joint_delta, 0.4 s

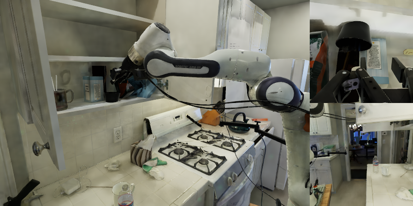R joints -22 14 30 -71 -25 133 22, 790 9 589, 77 -11 -63, 14 99 0, 46. Camera 251 659 667, 44 -87 -22, -89 -45 0

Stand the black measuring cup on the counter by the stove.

R547623483612441500508499
